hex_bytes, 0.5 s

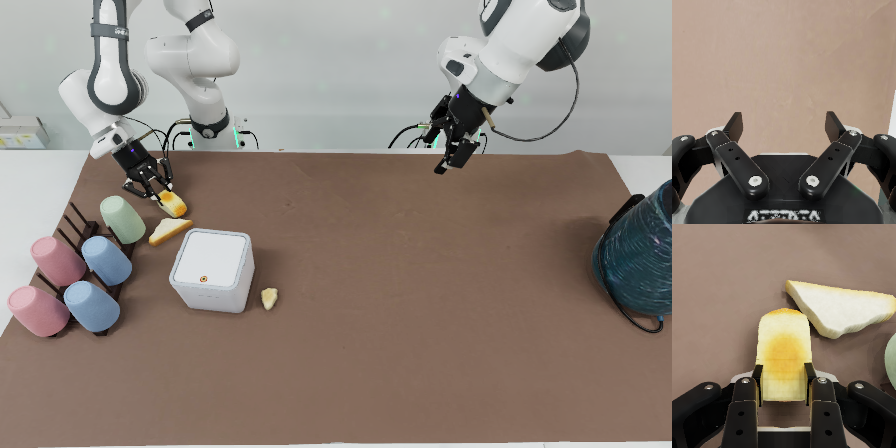R -429 844 701, 50 78 -37, -61 1 -79, 31. L 215 590 612, -34 94 -4, -11 0 99, 87. Camera 879, 2 80 59, 100 -3 0

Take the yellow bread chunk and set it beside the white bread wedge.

8097FE7E17FD7FB7F738D8038027FC800800800014
